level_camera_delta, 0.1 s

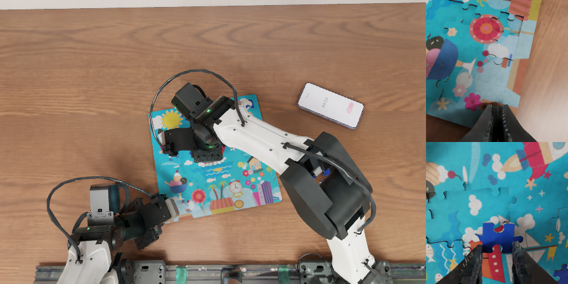R -46 841 274, -21 98 6, -11 -8 99, 24. L -127 869 110, 59 75 28, 43 -1 -90, 0. Camera 890, -1 95 33, 100 2 0

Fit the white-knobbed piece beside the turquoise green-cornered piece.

R481507503499491501496 L495510492496499505500
